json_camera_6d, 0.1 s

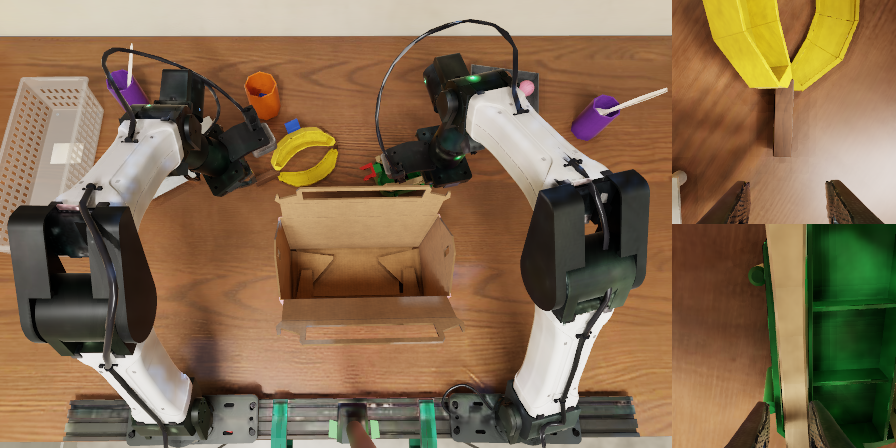R 166 -85 800, -9 33 94, -25 -92 30, 20. L -162 -92 791, 35 11 93, 49 82 -29, 36. Camera 788, 1 -33 -94
{"right": {"position": [0.166, -0.085, 0.800], "rotation": [-0.965, 0.203, -0.166, -0.245, -0.922, 0.300], "gripper": 0.020}, "left": {"position": [-0.162, -0.092, 0.791], "rotation": [0.796, -0.560, -0.230, 0.495, 0.820, -0.287], "gripper": 0.036}}

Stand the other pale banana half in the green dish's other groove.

{"right": {"position": [0.166, -0.087, 0.798], "rotation": [-0.965, 0.203, -0.166, -0.245, -0.923, 0.296], "gripper": 0.019}, "left": {"position": [-0.161, -0.091, 0.793], "rotation": [0.797, -0.557, -0.231, 0.491, 0.822, -0.288], "gripper": 0.037}}
